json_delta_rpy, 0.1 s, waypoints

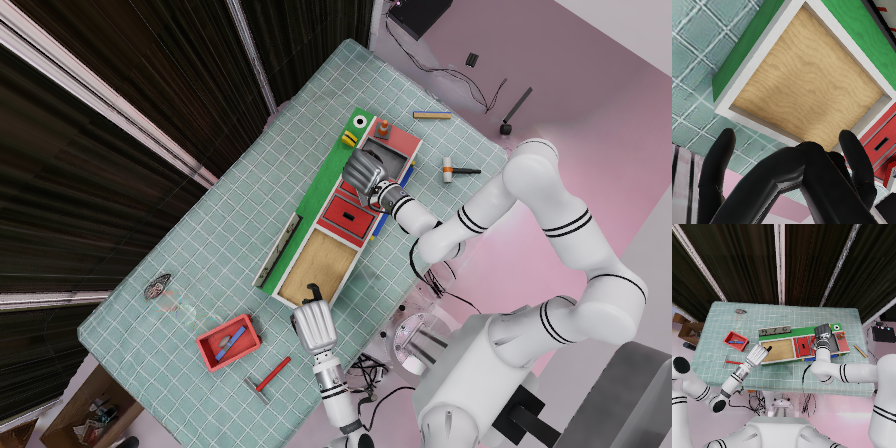R 469 -223 178, 0 -11 -99, 99 13 -1, 35, tips -24 90 124, -43 117 151, -31 77 82, -45 76 74, -65 69 67. L 366 108 166, 13 -35 -93, 73 -60 33, 84, tips 26 78 135, 43 150 147, 39 79 96, 49 70 65, 58 73 48. Camera 351 26 1123, 10 -11 -99, -77 -63 -1

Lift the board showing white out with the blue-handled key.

{"right": {"position": {"x": -0.3, "y": 7.4, "z": 20.2}, "rotation": {"roll": 0.2, "pitch": -0.2, "yaw": -0.1}, "grip": 0.00, "thumb": {"thumb_x": 0.1, "thumb_y": -0.2, "thumb_z": 0.4}, "index": {"index_x": 0.1, "index_y": -0.7, "index_z": -0.2}, "little": {"little_x": 0.0, "little_y": 0.0, "little_z": -0.1}}, "left": {"position": {"x": 0.6, "y": 0.3, "z": 0.5}, "grip": 0.89, "thumb": {"thumb_x": -0.4, "thumb_y": 1.6, "thumb_z": -1.0}, "index": {"index_x": 0.1, "index_y": -0.3, "index_z": 0.0}, "ring": {"ring_x": -0.1, "ring_y": 0.0, "ring_z": -0.2}}}
